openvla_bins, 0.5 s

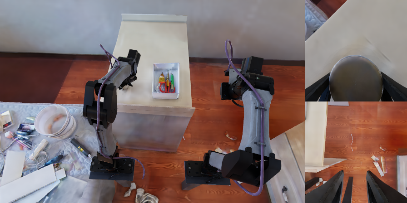R 324 -36 742, 3 6 100, 100 3 -4, 32. L -167 -107 936, -35 17 92, 74 -54 39, 60. Camera 1071, 0 -53 -85

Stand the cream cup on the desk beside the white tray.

128 128 128 128 128 128 92 128 127 128 128 128 128 245
